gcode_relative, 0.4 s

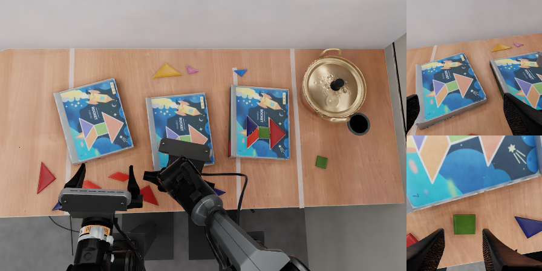R 179 8 47, -1 -1 -100, -17 -99 1, 39. L 198 160 153, 86 2 -51, -3 -100 -8, 92. Camera 146 5 853, 19 -7 -98, 1 -100 7

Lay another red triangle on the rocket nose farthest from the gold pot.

T1 G91 G1 X14.9 Y-82.0 Z24.4 A-0.1 B-0.1 C-22.4 S39.7
T2 G91 G1 X10.3 Y95.2 Z-34.4 A5.0 B33.6 C5.0 S73.0
